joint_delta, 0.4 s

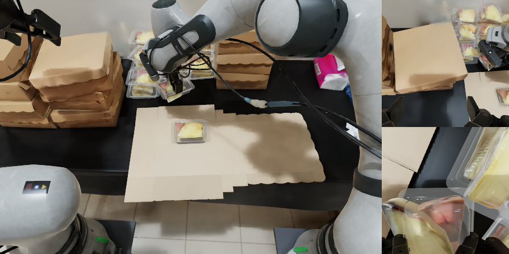R joints 22 49 19 -87 -21 135 -71, 579 119 46, 5 2 -100, 87 49 5, 63. L joints 8 -64 3 -163 -2 128 11, 353 367 412, 50 1 -87, 0 -100 -1, 89. Camera -101 -5 724, 59 5 -81, 5 -100 -3

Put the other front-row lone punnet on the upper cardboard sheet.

R503506499508498501503460
